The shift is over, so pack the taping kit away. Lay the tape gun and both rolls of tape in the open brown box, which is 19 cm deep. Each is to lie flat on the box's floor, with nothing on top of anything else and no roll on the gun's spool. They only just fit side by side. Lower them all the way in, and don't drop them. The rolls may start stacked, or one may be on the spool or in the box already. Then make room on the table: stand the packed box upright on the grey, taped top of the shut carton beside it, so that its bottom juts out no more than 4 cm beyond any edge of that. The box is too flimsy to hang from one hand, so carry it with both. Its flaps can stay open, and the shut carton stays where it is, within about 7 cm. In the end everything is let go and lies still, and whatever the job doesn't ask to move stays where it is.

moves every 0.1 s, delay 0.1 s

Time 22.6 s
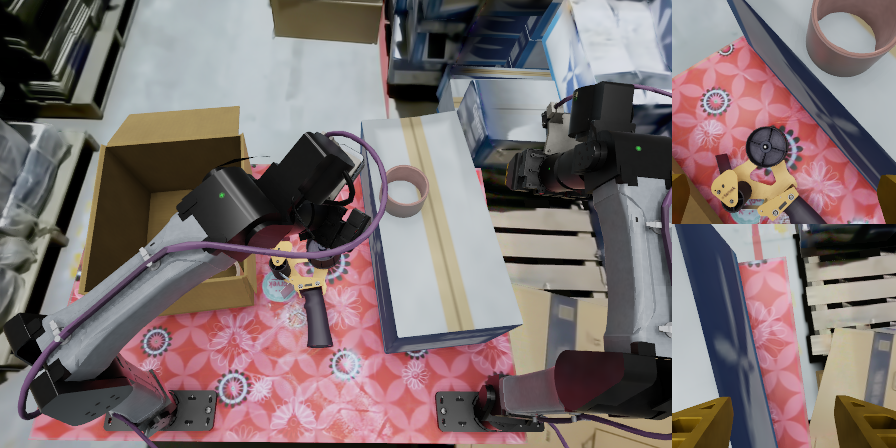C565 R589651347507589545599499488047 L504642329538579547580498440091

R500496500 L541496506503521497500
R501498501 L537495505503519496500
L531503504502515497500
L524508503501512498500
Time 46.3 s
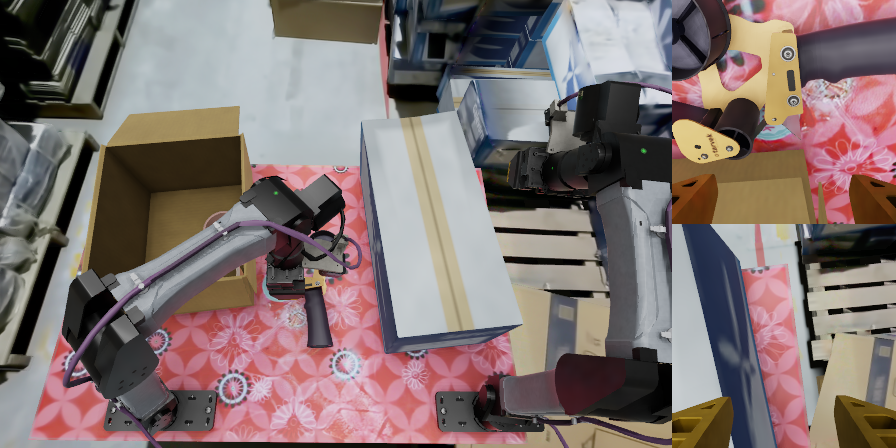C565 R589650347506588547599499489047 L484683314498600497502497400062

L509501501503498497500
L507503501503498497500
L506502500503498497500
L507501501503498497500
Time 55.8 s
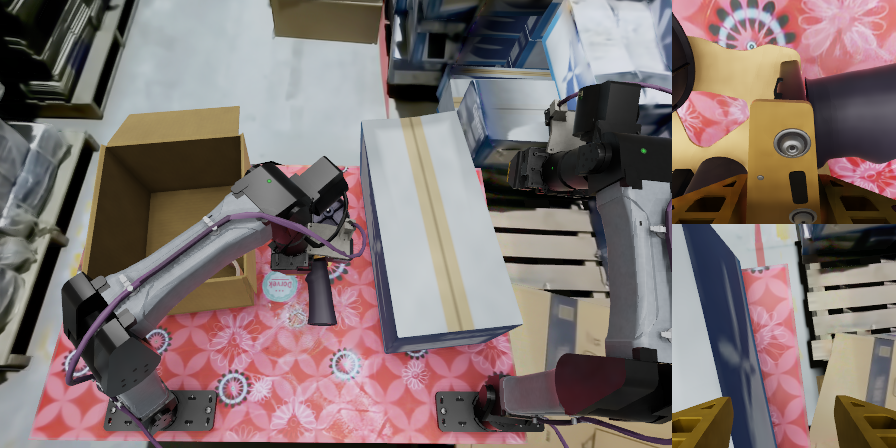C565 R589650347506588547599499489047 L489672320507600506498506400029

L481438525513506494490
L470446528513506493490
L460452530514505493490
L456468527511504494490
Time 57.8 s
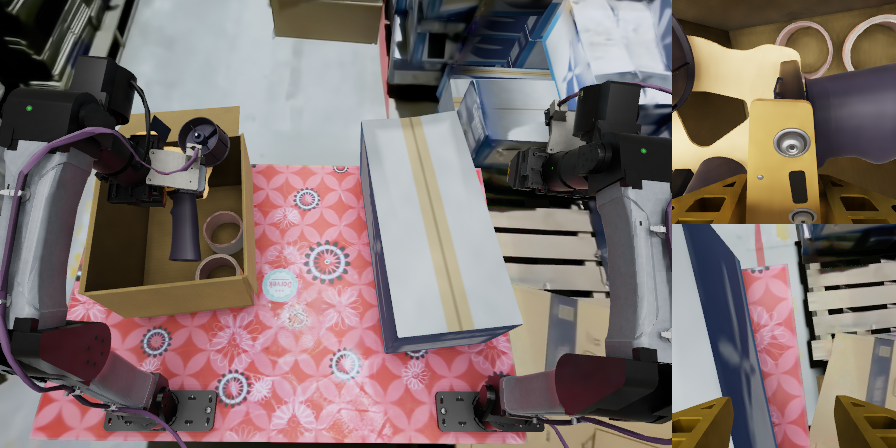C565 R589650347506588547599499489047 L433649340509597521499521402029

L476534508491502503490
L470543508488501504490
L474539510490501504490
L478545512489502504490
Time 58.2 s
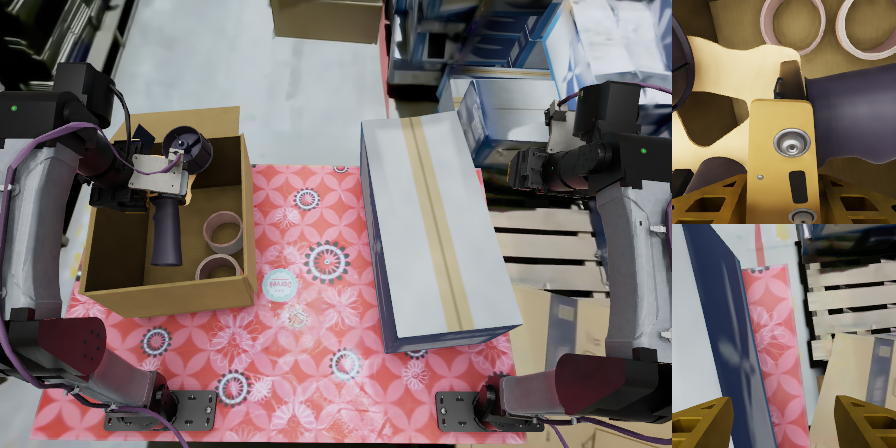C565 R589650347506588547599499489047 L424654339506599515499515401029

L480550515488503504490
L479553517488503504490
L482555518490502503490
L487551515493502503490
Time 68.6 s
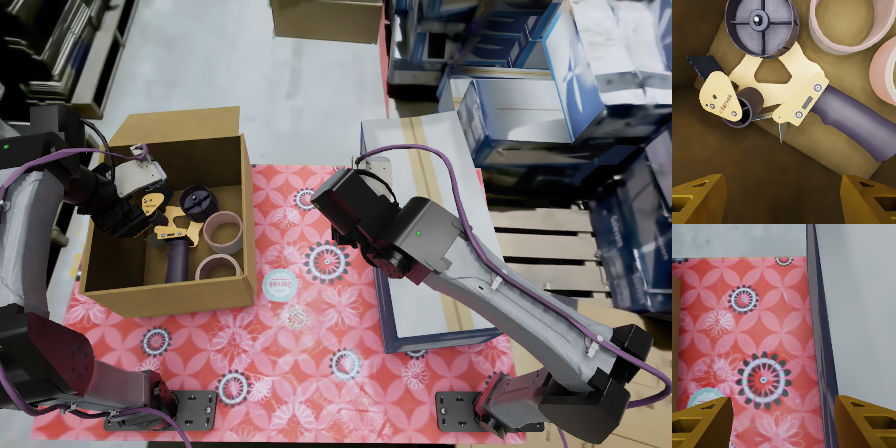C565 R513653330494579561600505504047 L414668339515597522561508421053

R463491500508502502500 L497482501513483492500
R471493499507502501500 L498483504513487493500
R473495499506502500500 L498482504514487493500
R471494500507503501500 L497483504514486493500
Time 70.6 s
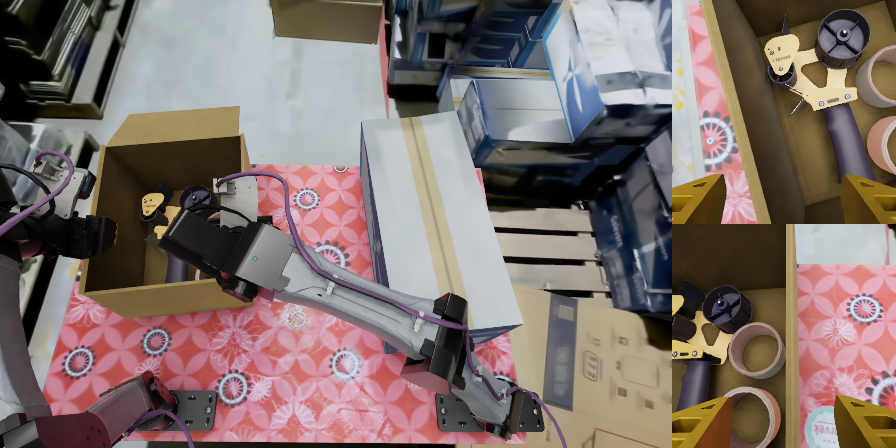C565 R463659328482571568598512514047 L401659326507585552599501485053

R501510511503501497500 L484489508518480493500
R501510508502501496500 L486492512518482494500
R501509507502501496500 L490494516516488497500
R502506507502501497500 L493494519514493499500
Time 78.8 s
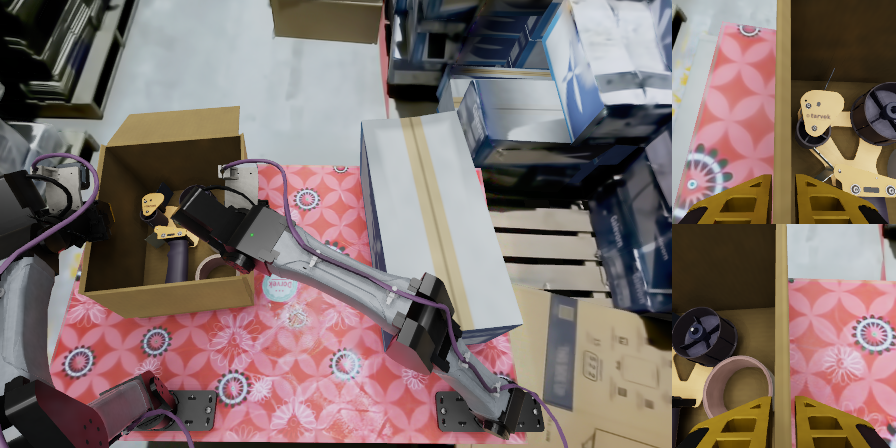C565 R461671343485569571599509512007 L396672340499574567599492510007

R500503499 L498500499500500501504
R500503499
R501495499499500501500 L501492499
R502487498499500502500 L502484499
R509477496 L508474497
R516468493499501500500 L514465495
R514468494 L512467497
R512469496 L510470498
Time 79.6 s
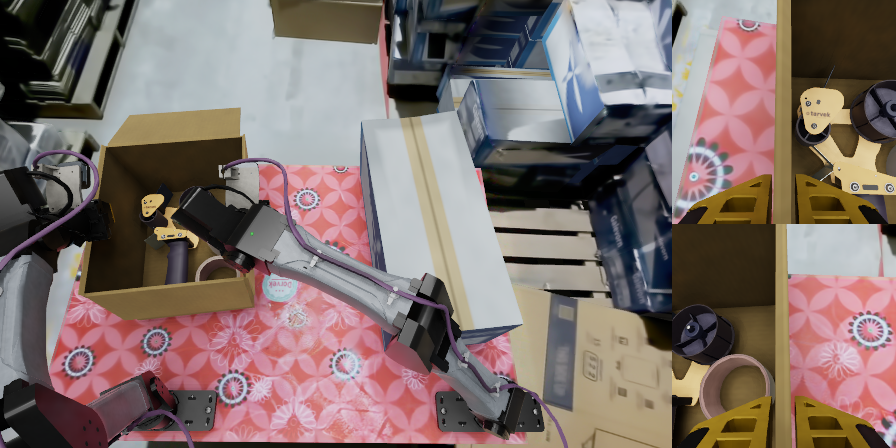C565 R462671342486571569599508512007 L397671339499577564599492510007

R508472499503500502500 L506472501505500500500
R505473502504500503500 L503471503506500501500
R505474502505500503500 L503470504507500501500
R505474502505500503500 L503470504507500502500
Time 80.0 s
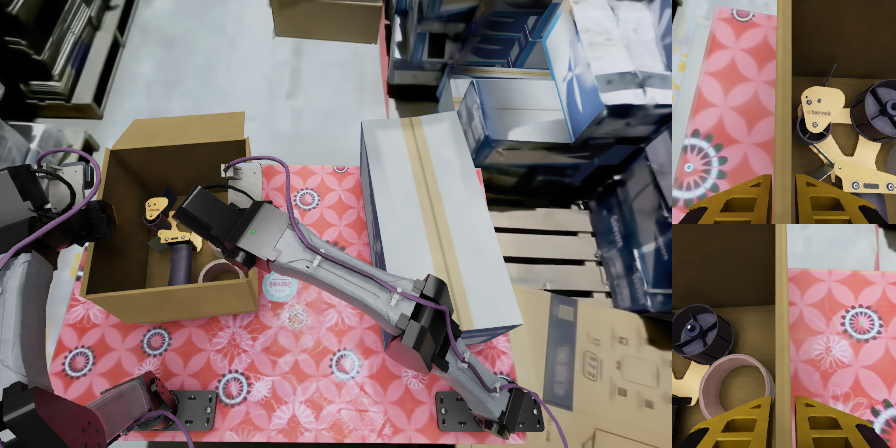C565 R464670341487573567599507511007 L398671338500579562599492511007

R505474502505500503500 L503472505507500501500
R505475503505501503500 L503475506508501501500
R505478503505501502500 L503479506508501500500
R504482503504501502500 L502485506507501500500
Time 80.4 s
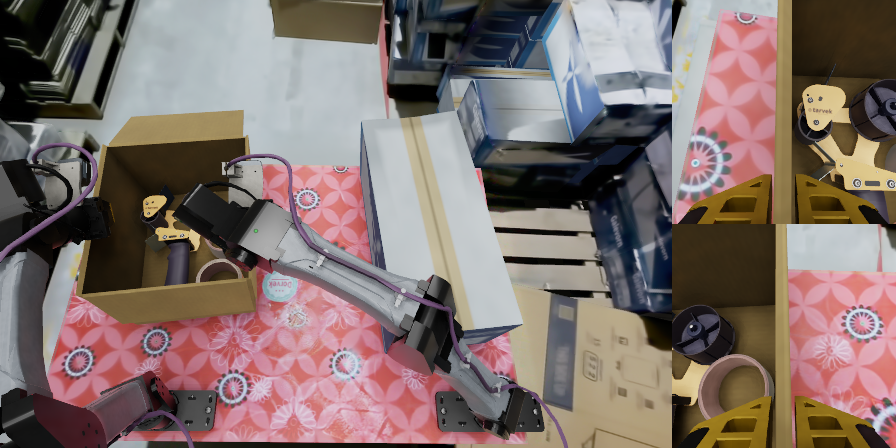C565 R464668340486573567599508512007 L398667338499579562599493511007

R503487503504501502500 L501489507506501500500
R502491503503501502500 L500493507505501500500
R501494503 L499496506504501500500
R499496503 L497497506503500501500
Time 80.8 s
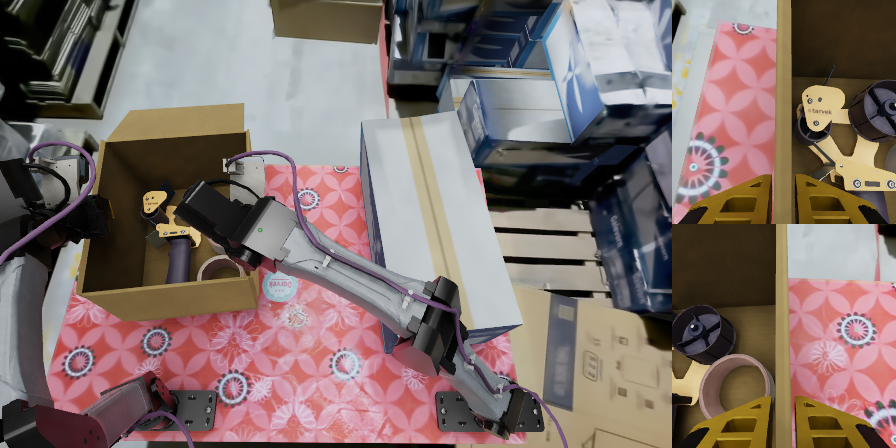C565 R465664340486571569599508512007 L400664338500577564599492510007

R498498503 L496498505
R498498503 L496498504
R498499502 L497499504
R498499501 L497500503
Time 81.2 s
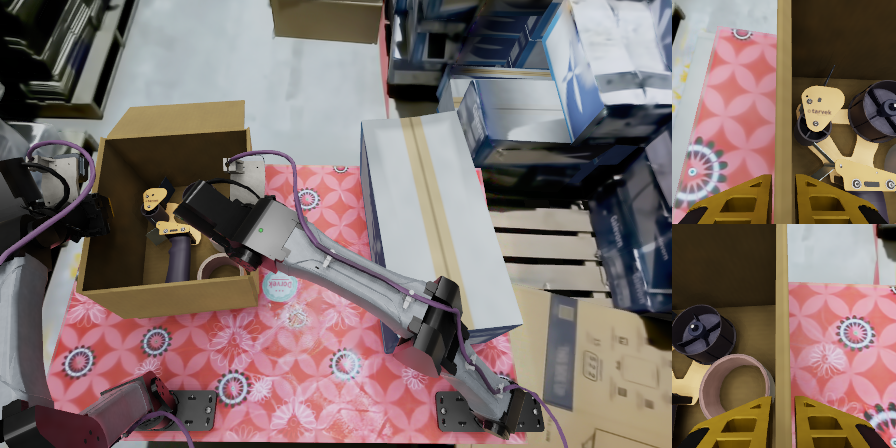C565 R465664341486570570599508512006 L400664339500575566599492510007

R498499501 L498501502
L498501501
L498502501
L498502500
R507491497499500499500 L507493498
R516483494499500498500 L516485496
R530471490500501496500 L528473493500501500500
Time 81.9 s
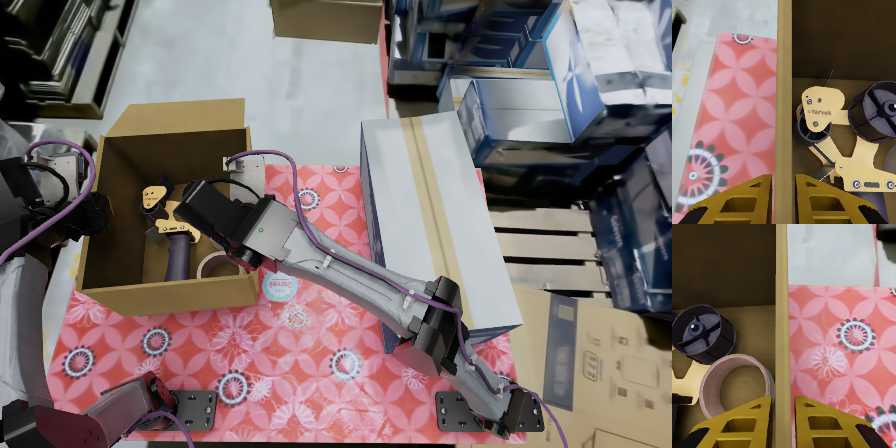C565 R466663341486569571599508511006 L400663339500575567599492509007

R540462485500501495500 L538464488
R545459480499501495500 L543461482498500498500
R545462478498500495500 L543464478496499498500
R543469477497499496500 L542471476494499496500
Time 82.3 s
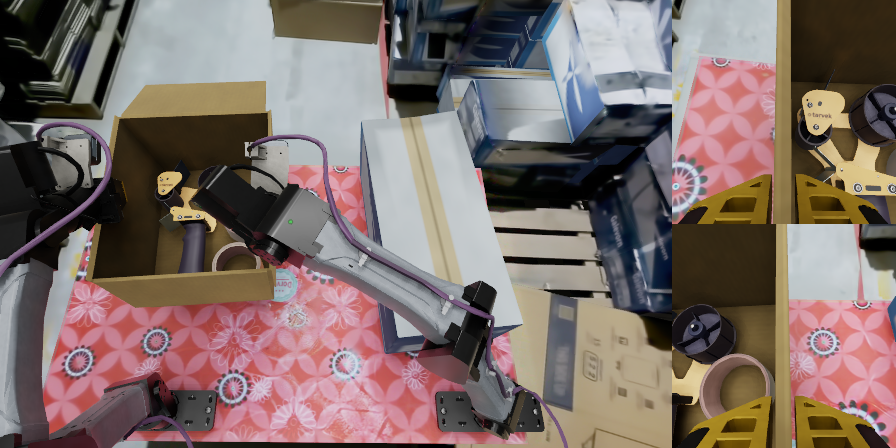C565 R478650340490568573599507508006 L412650340503571571600492505007

R541476477496499496500 L541476475492498494500
R540478477496499496500 L540479474491498492500
R540478478496499496500 L540479474491498491500
R542479479495499495500 L542479476491498489500
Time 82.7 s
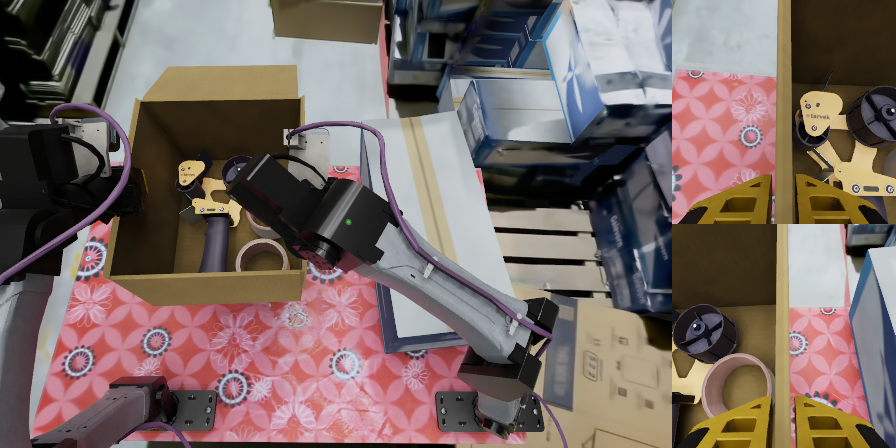C565 R492636334491567574600508506006 L426637337507569572599489501007

R544480481495499495500 L544480479491498487500
R545481481495500495500 L546481482490498485500
R545480482495500495500 L546481482491497484500
R542483482495500496500 L543482483491496484500
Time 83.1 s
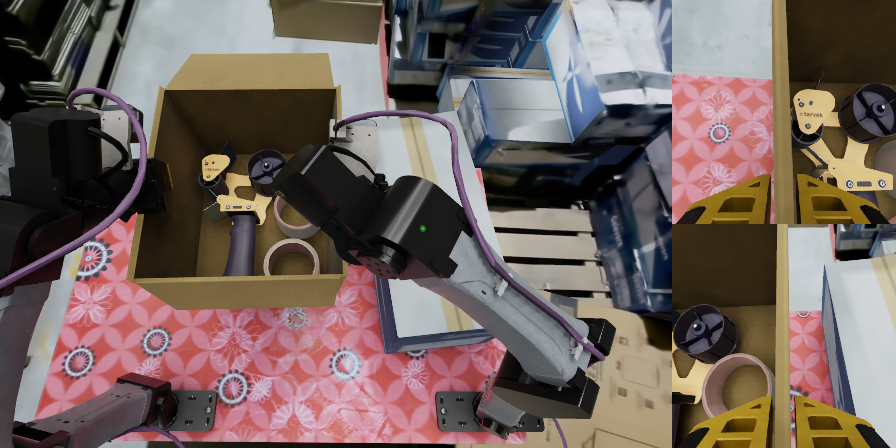C565 R507625330492566574600507504006 L441626333514569571599484496008

R539485483495500497500 L540484484492494484504
R531491485494500497500 L532488486492494485500
R532494485495500498500 L534491487492494485500
R534497485495501499500 L536493489493495485500
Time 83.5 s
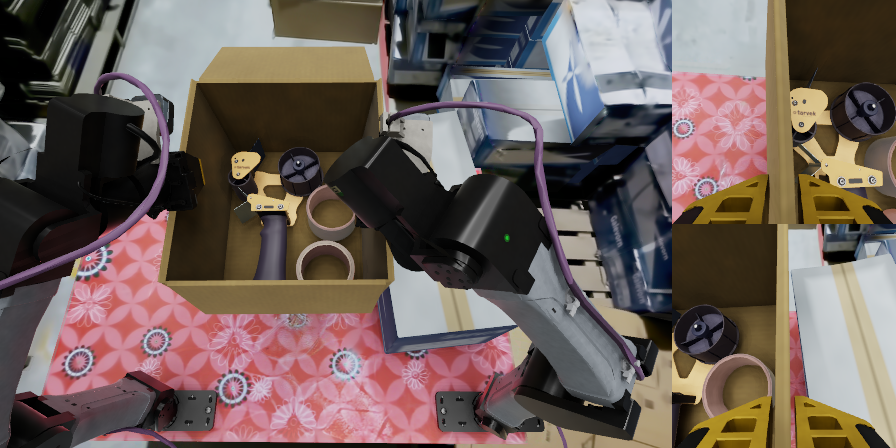C565 R519618325494567574600506502006 L454620330521569569597477493010

R532500487495501500500 L534494490493495486504
R535503486495502500500 L537497492494495485500
R535506487496502500500 L538498492494495486500
R530507489496502500500 L533499493495495487500
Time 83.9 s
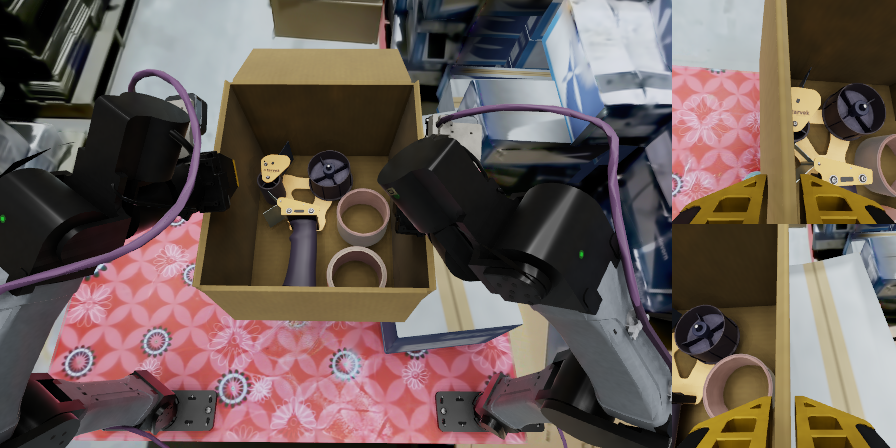C565 R532616321497568573600505500007 L467619328528569567595470491011

R533505490497502500500 L535496495496494487504
R534504492 L537494495497494486500
R531504494 L534492497498494486500
R533504495 L535492498499493486500
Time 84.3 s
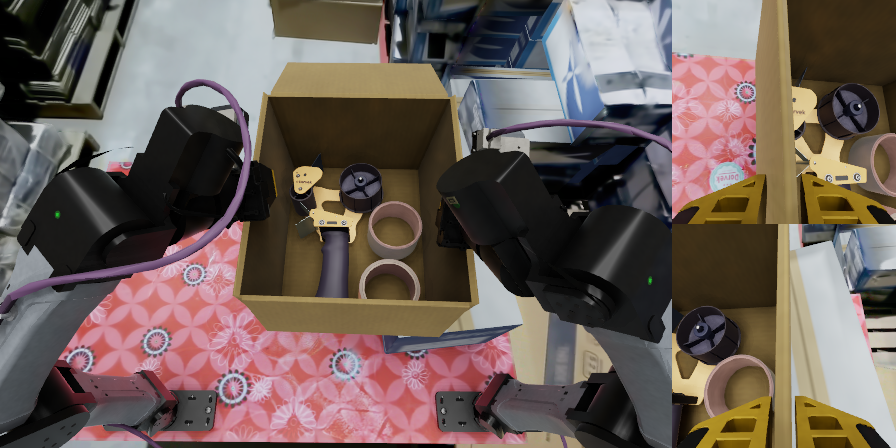C565 R545617317499569572600505497007 L480621325534570563593465489012

R533503498 L537490498499492486500
R528503500 L531489498500492486500
R530501502 L532487499501490486504
R530501506501496502500 L533486498501489485500
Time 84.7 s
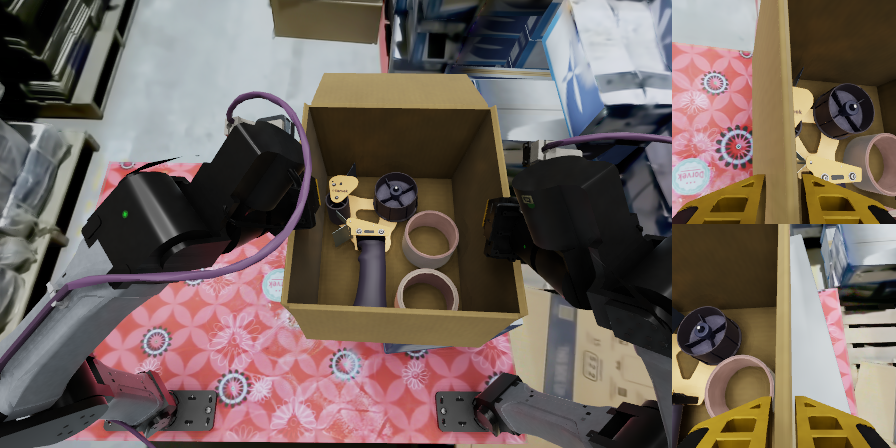C565 R558618315500570571600503496007 L494623323538569561591460489013

R525502509501495503500 L528486500501488486500
R526502513501494503500 L528486501502486487500
R524501519501492503500 L526485501502484487500
R519501524502490504500 L521483503502483487500
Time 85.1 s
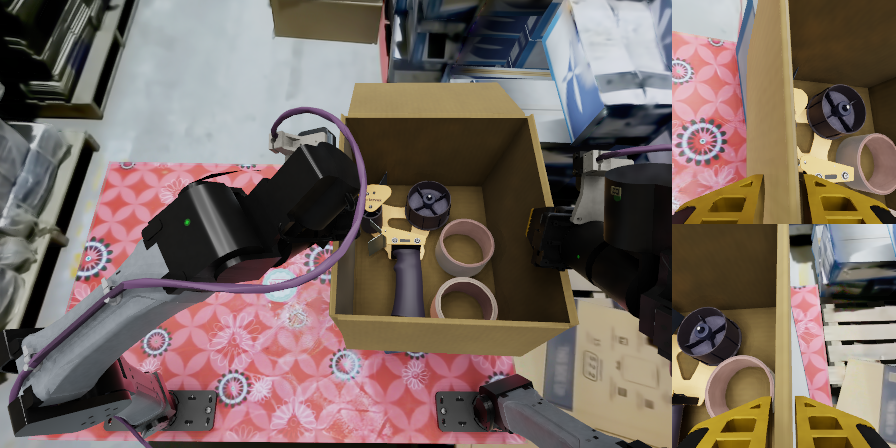C565 R572618312501571570600502496007 L508624320542568560588454490014

R513502527502489505500 L515483505502482487504
R507504529501488506500 L509482506502482488500
R504504531501488507500 L506481506502482487500
R502505532500488507500 L504482507502482488500
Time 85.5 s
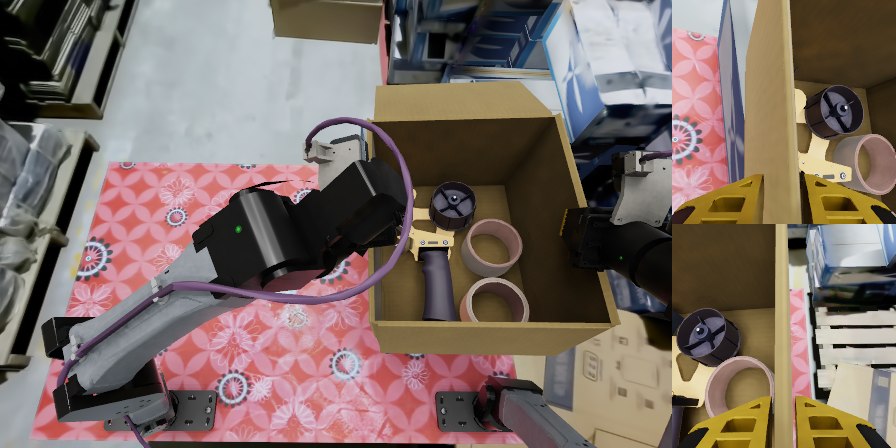C565 R582618313501570571600501498007 L517625319542566562587452492015

R497505531500489507500 L500484508502483488500
R496505529500489508500 L498483509502484488500
R496505528500490508500 L498482510503484488500
R498505527500491509500 L499481510503484488500
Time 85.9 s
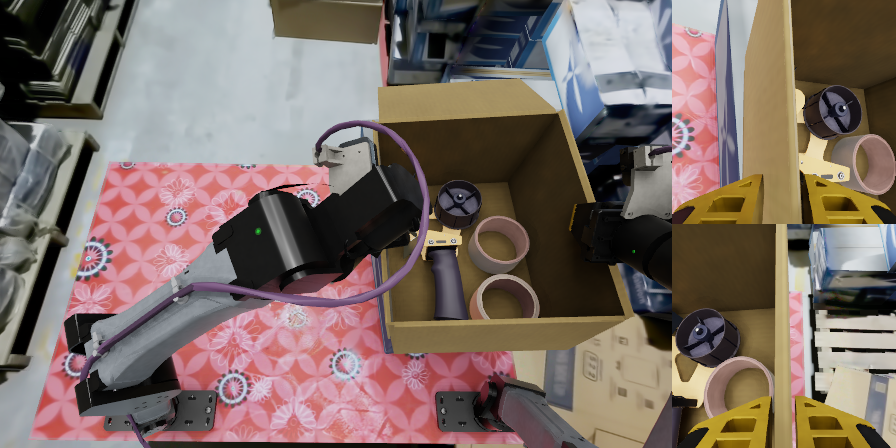C565 R585619315499570571600500502007 L520625318541567563587451496015

R499505526500491509500 L500481511503484488500
R499506526499491509500 L500481510503484488500
R498506526499491509500 L500482510503484487500
R496505525499492509500 L497481510503485487500
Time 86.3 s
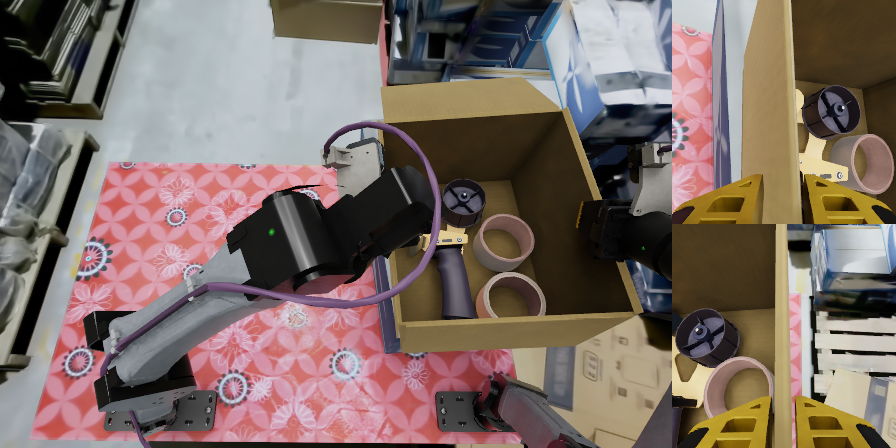C565 R587619316497570571600501504007 L523625318540566564587450498015

R494505523499493509500 L496481510503486488500
R494505522499493509500 L496481510503487488500
R493505521499494509500 L495481510503487488500
R493505521499494509500 L495481510503487488500
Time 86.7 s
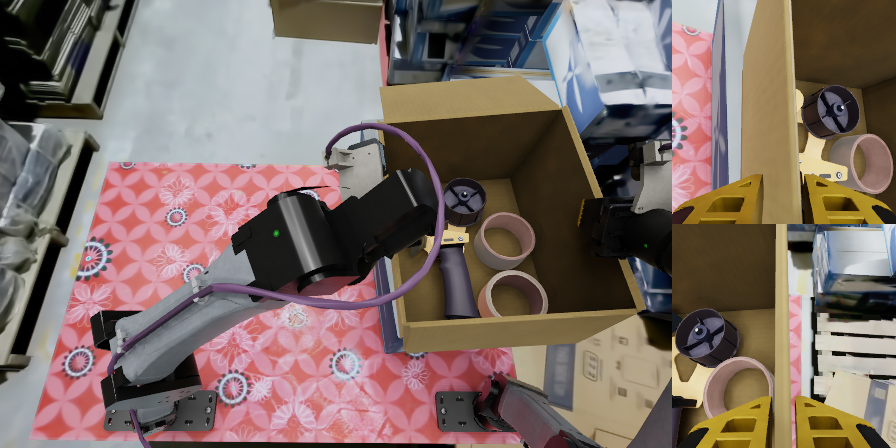C565 R588619317496570571600500505007 L523625318539566564587450499016

R493505521499494509500 L495482510503487488500
R493503518499494509500 L496482509503488488500
R493502514499496508500 L496483508503489489500
R493501508500498507500 L497484507503491491504
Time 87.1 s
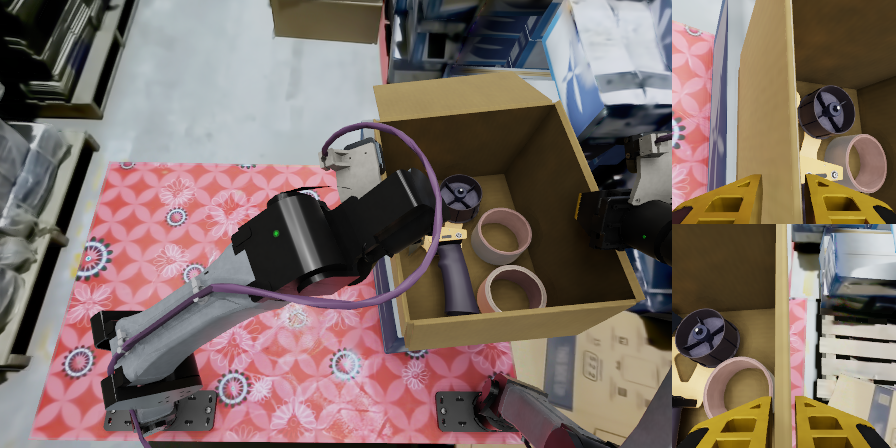C565 R587620320492570571600502510007 L523625319538565566585448503017

R495502502499500507500 L498484506504493492500
R496502499499502506500 L499486505503495493500
R497503497498502505500 L500490504502497495504
R497503497498501504500 L500491503502498496500
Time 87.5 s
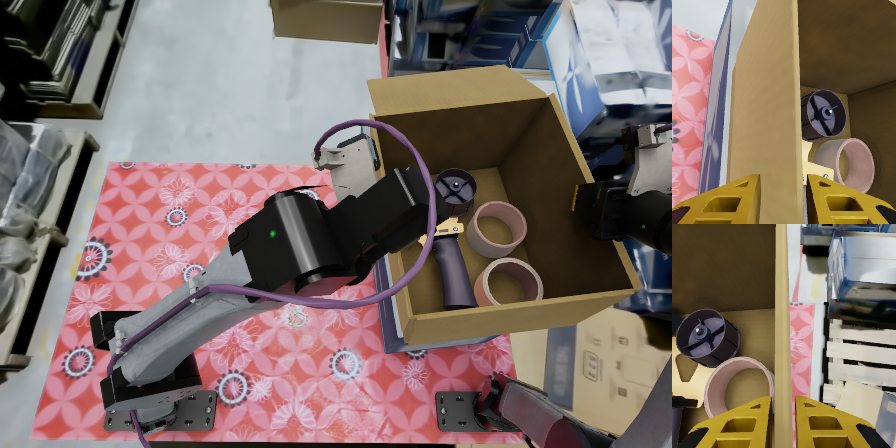C565 R587619323488569571599505511007 L522623320537563568583444507018

R497503497498501504500 L501493502502499497500
R498504497498501502500 L502496501
R498504497498501502500 L502497501
R498504497498501502500 L502497501
R498504497498501502500 L502497501
R498504497 L502497501
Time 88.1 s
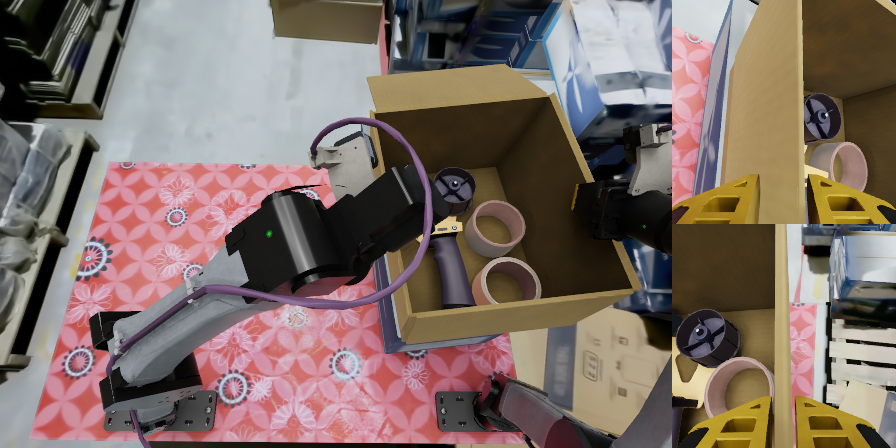C565 R586619323488569572599506511007 L522622320537562569582443508019

R498503497 L502497501
R498503497 L502497501
R498503498 L502497502
R498503498 L502497502
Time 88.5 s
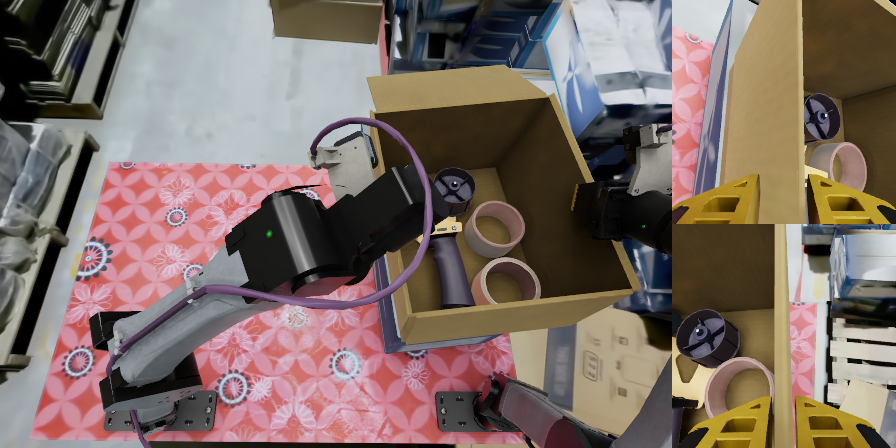C565 R586620323488569571599507510007 L522622320537562570582443508019

R498502498 L502497501
R499501498 L503497501
R499501498 L502497501
R499501498 L502497501
R496503498 L500500501
R494506499 L498502501
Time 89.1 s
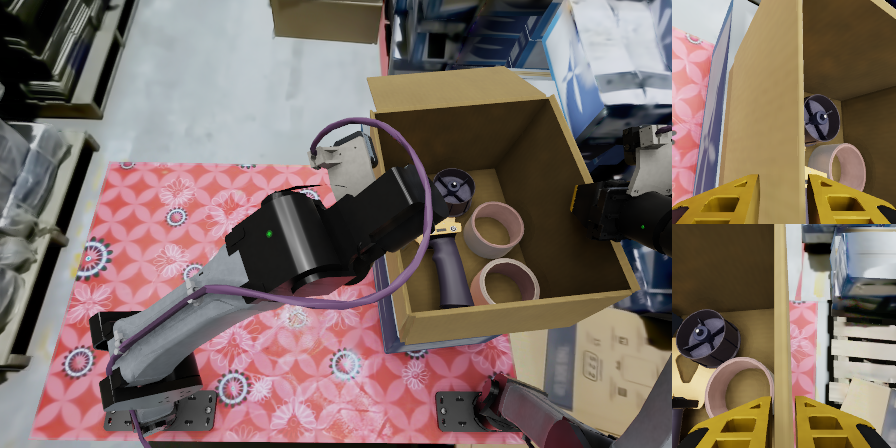C565 R586620323488569571599508510007 L521622320537562570582443508019

R495505499 L498502501
R497504501 L500501501
R498502503 L501501502502501497500
R499502503502499498500 L503501503502501497500
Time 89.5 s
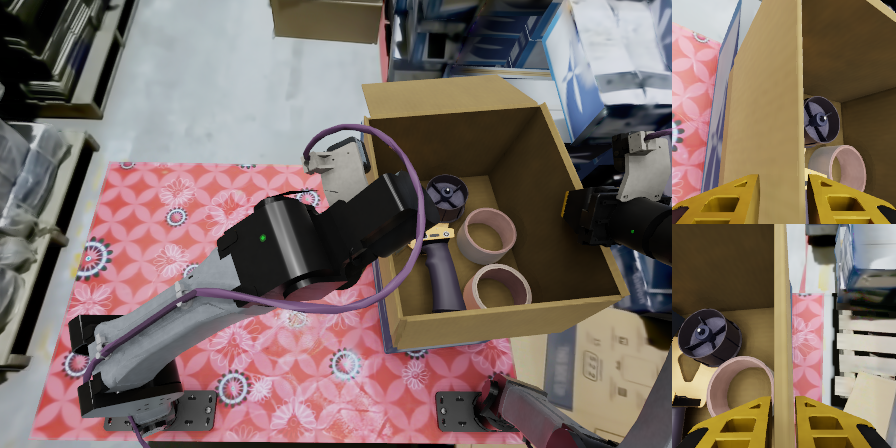C565 R584623321486571569599510509007 L519624319536562569582444508019

R500502504502500498500 L504501504502501497500
R501505505 L504503504501501497500
R502506506 L505504504
R503505506 L505503504
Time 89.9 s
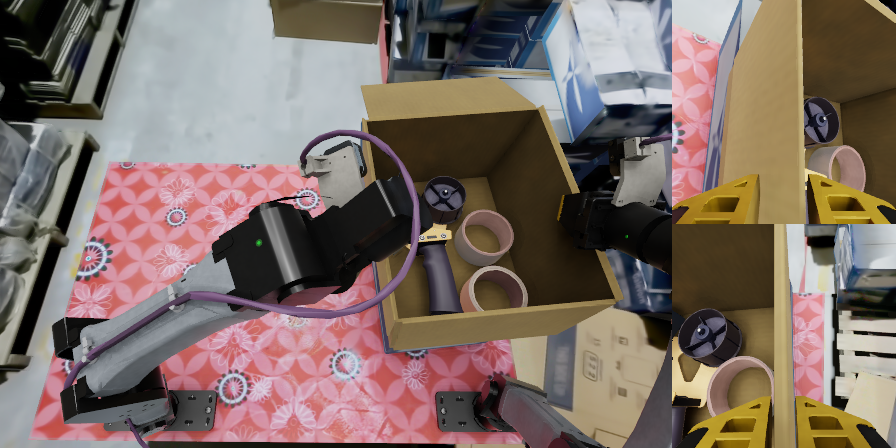C565 R583623320487570570599510508007 L518625319537561570582443507019

R503504507 L506503504
R503503508500498498500 L506502504
R503503508500498498500 L506502504
R503503508500498498500 L506502504
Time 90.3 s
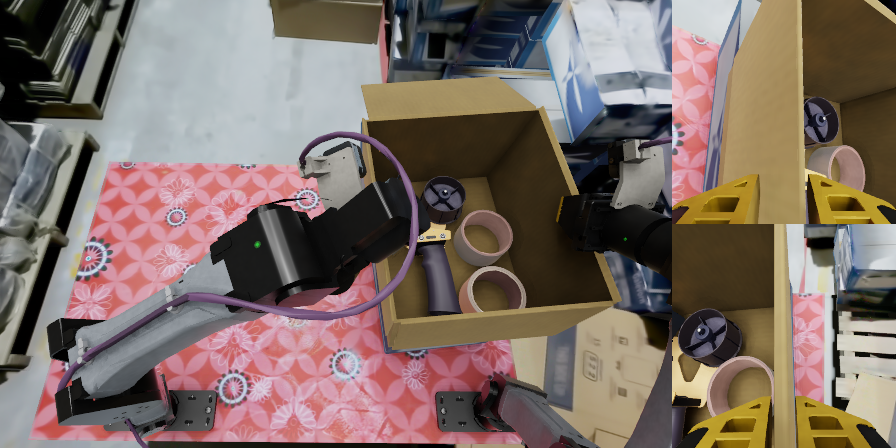C565 R583624320487570570599510508007 L518625319537561570582443506019

R502503507500498498500 L506502504
R502502506501498497500 L506502504
R502501505501498497500 L506502503
R502501504501498497500 L506502503
R502500503 L506501502
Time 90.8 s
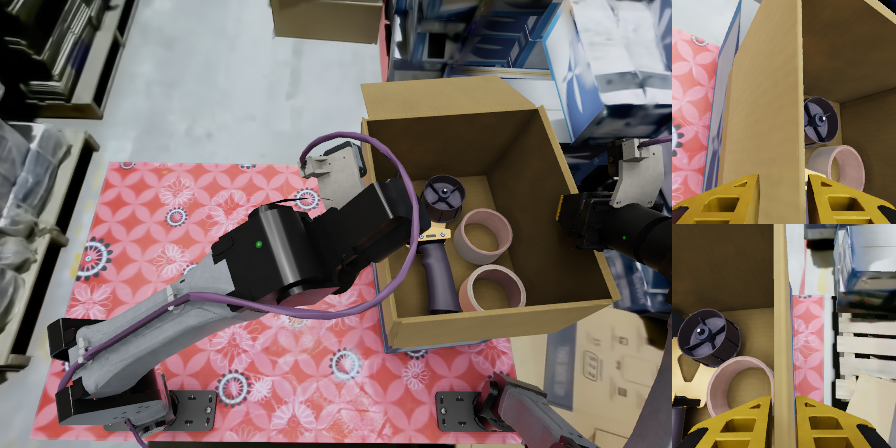C565 R583624321487569571599510508007 L518625320537561571582443506019

R502500502 L506501502
R501500502 L506501502
R501500502 L505501502
L505501501
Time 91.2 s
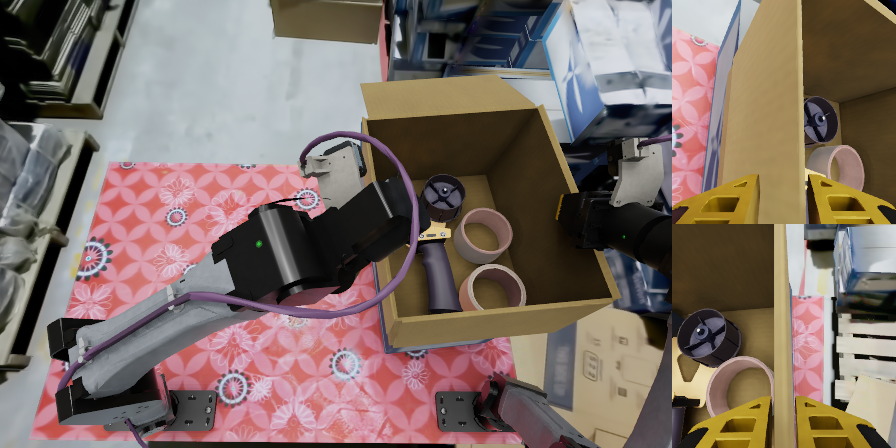C565 R583624321487569571599509509007 L518625320537560571582443506019

L505501501
L505500500
L505500500
L504500500
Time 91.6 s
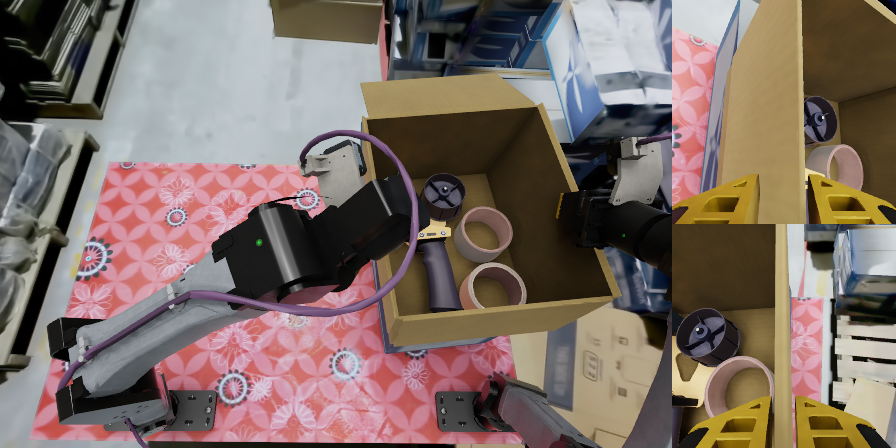C565 R584624322487569571599508510007 L519625320537560571581442506019

L504500500
R501501499500500500540 L504500500500500499540
R501501499500500500540 L504500500500500499540
R499499498500500500537 L500507496500503506524
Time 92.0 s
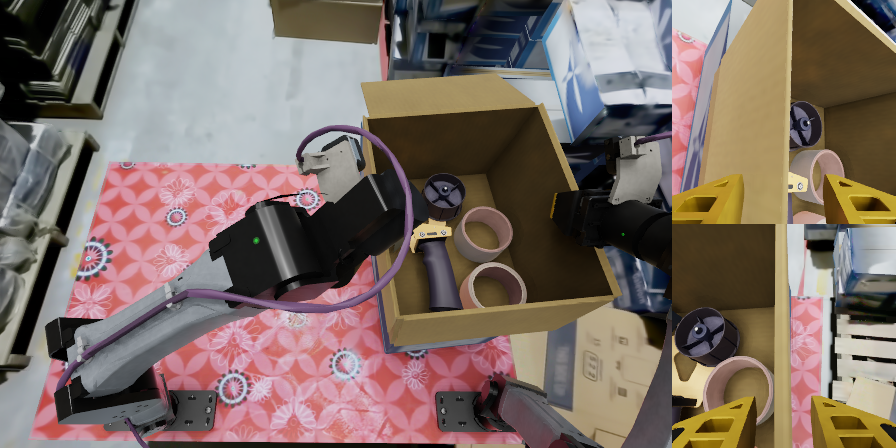C565 R584625323487570570599509510034 L521621322542555572574433509047

R498495497501500499515 L494522491499505516500
R498494496502500499507 L493525490498505518500
R500494496 L493525492498505518500
R500494496 L492525493498505518500
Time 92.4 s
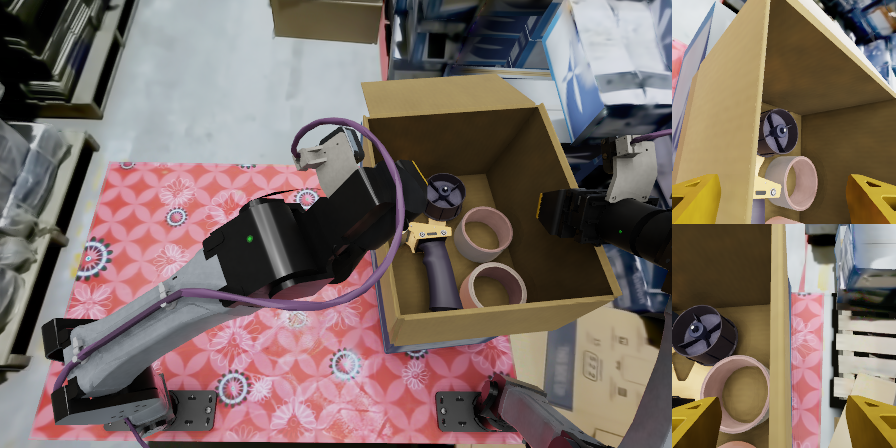C565 R584626323487571569599509510059 L522619323544552573569429509059

R500494496 L492524493498504517500
R499495497 L493523494498503515500
R500496498 L493522494497502513500
R501489494503501500500 L489517491497500511500
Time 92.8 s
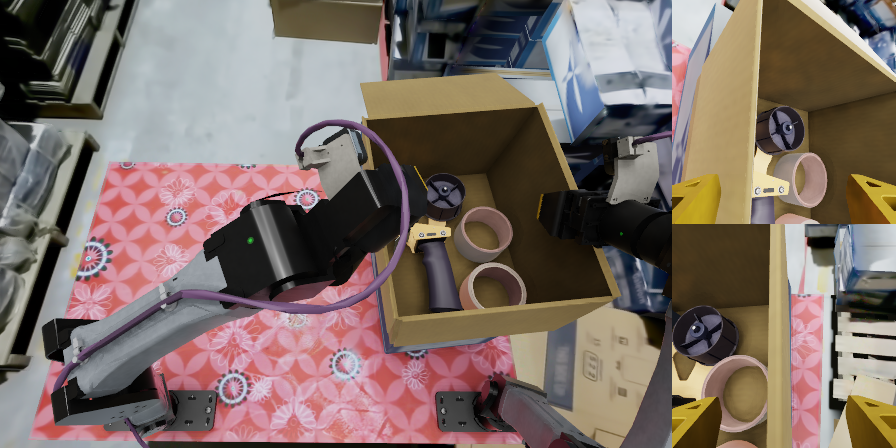C565 R584625322487570570599509510059 L521619322543553573574433505059

R503482489504501500500 L487511488498499510500
R502472482506500501500 L484500482499497508500
R501468477507499502500 L480490479501496506500
R497475479505497502500 L479487484502494503500
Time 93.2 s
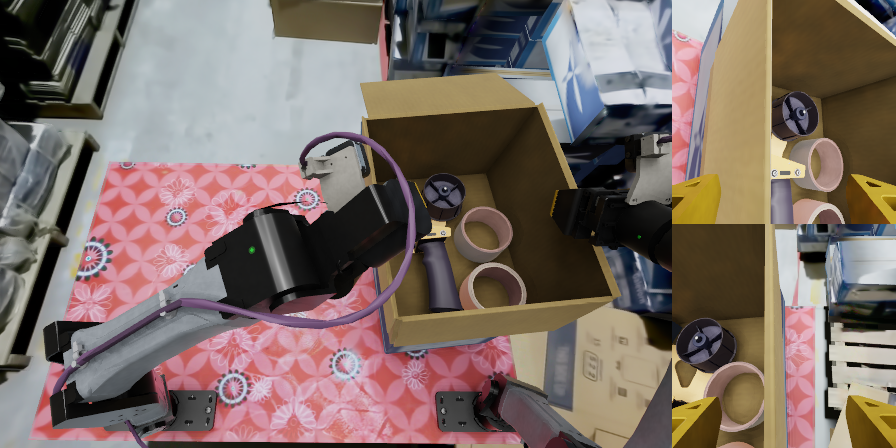C565 R586617320491565575600506507059 L520620317542557571578438503059

R494477481503496503500 L473485487502497503500
R493477483503495504500 L466482487501499503500
R494485489501496504500 L466477489502501502500
R493499495498495504500 L467474490
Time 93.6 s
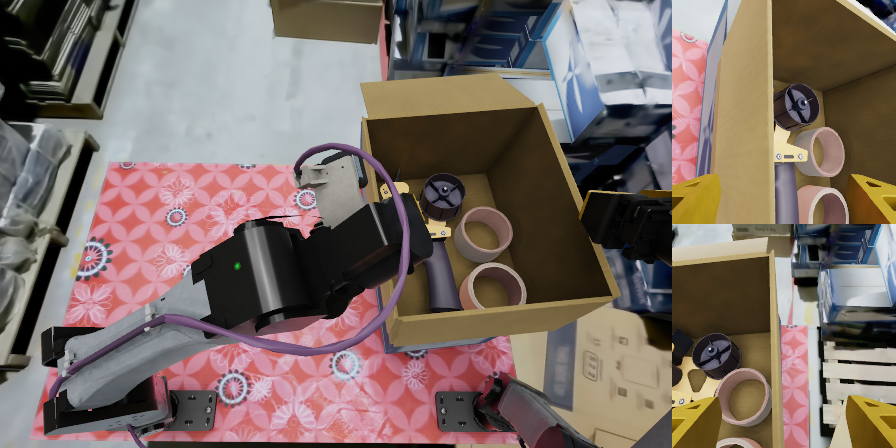C565 R587605313493556582600504506059 L518618312541557571580440502059

R494511501494495505500 L471477492502502500500
R497513504494496505500 L476484494
R498510504495496504500 L479488494501502501500
R498508504496496503500 L480489494500503501500
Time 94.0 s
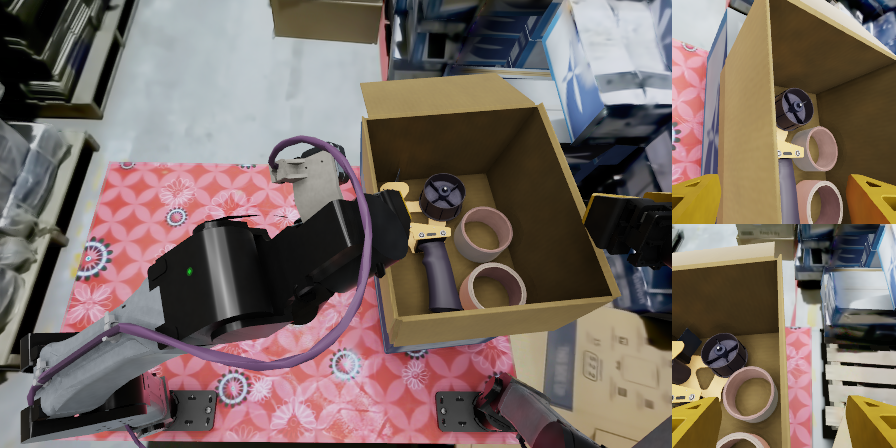C565 R585604312491557582600505507059 L513612311543555571580440498059

R499507503497497503500 L480489494
R499503501 L482491495
L484493496
L485494497
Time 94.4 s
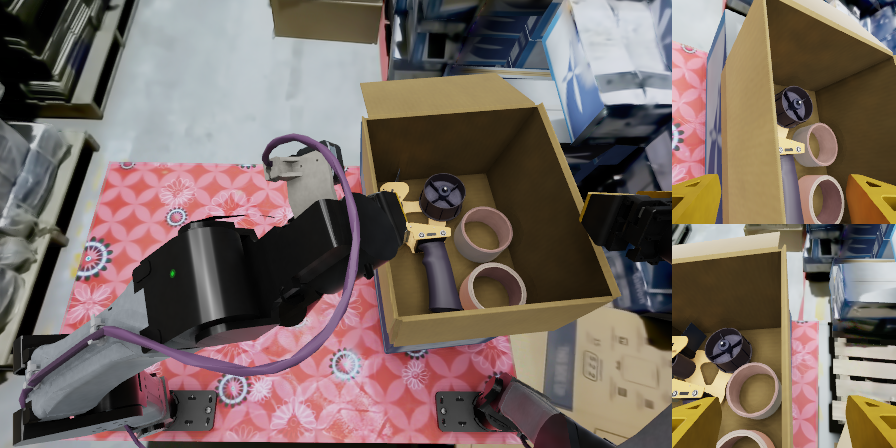C565 R586606313487559579599509510059 L512611310545555570580440495059

L485494498
L486494498
L486494498
L487494497
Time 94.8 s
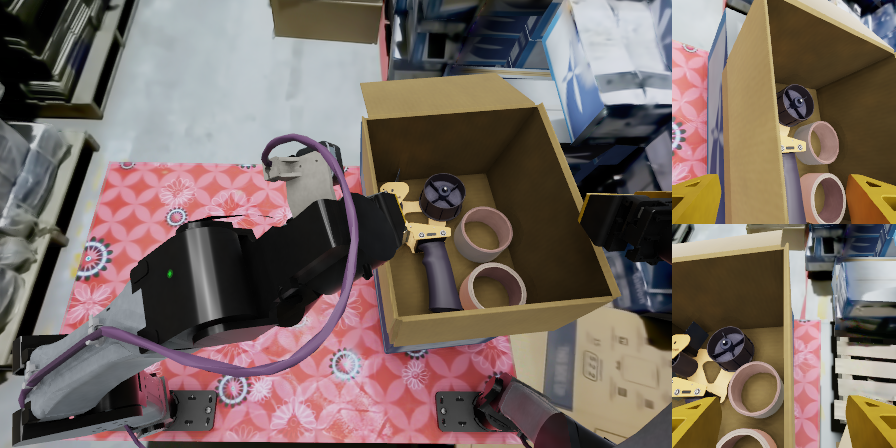C565 R585606313486559579599509511059 L512611309545556570581441495059

L490495498
L494497500
L499501502
L502503502
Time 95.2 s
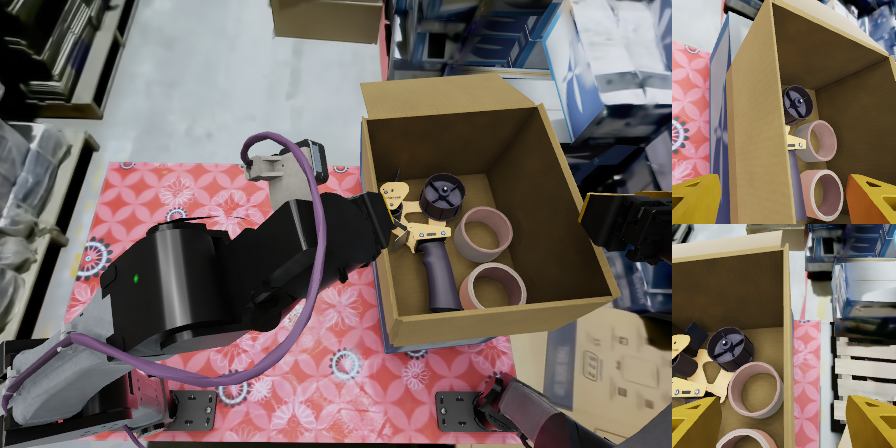C565 R585606313486559579599509510059 L508608308546555570580440495059

L503504503
L503503503
L503503502
L503503501
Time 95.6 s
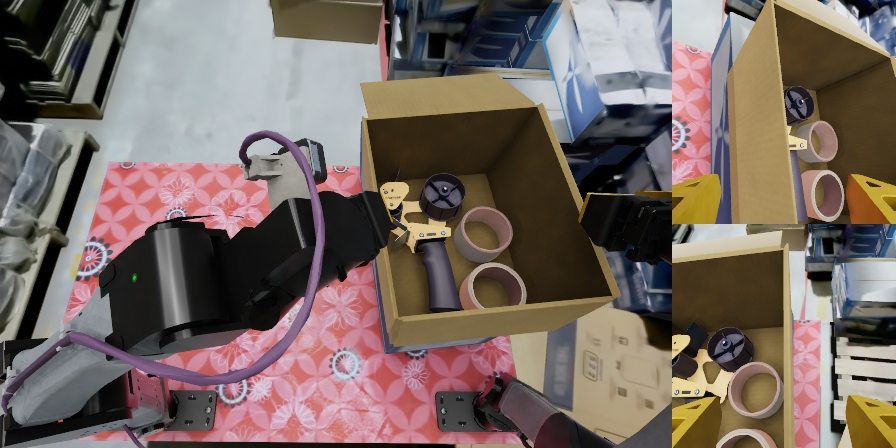C565 R585606313486559579599509510059 L508608308546555570580440495059

L504503501
L504503501
L503503501
L503503501
L502501501
L502501500
